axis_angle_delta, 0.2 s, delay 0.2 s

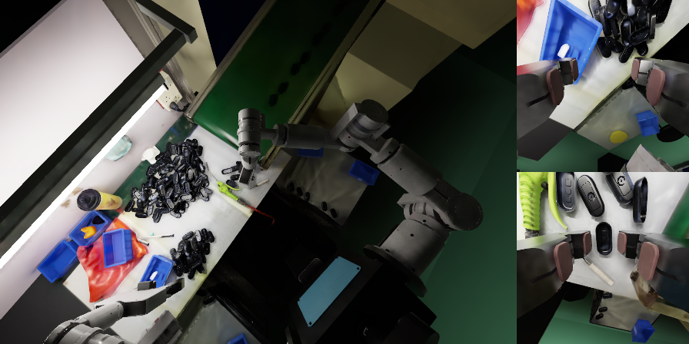R 547 -98 15, 4 2 -100, 46 -89 0, 55. L 440 453 113, -8 0 -100, -63 -77 5, 102. Camera 383 5 1037, 14 -15 -98, -70 -72 1

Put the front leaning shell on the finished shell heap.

right position: 0.0 0.0 -0.4; rotation: -0.94 0.26 -0.20 0.1; gripper: 5.4
left rotation: -0.02 -0.41 -0.91 0.1
